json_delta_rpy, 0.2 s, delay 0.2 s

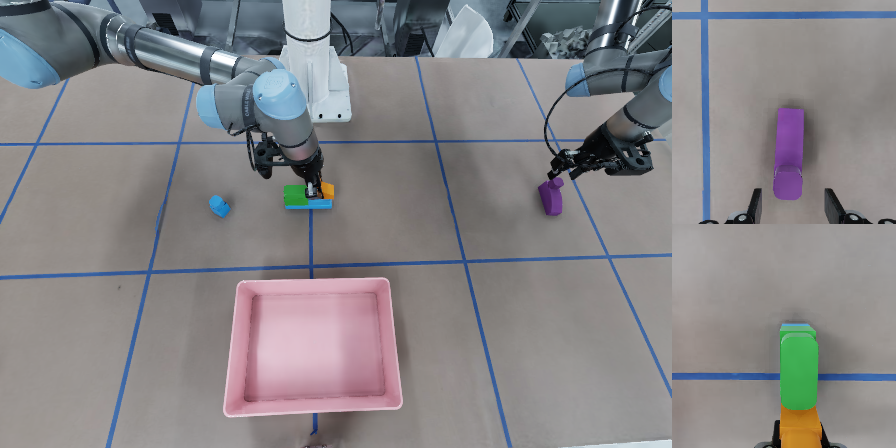R 422 16 74, 0 21 -98, -100 2 0, 31. L 398 681 80, 0 0 -100, -2 -100 0, 59. Camera 807 6 707, -41 7 -91, 6 100 5

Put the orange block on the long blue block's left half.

{"right": {"position": {"x": 0.1, "y": 0.1, "z": -2.6}, "grip": 0.00}}
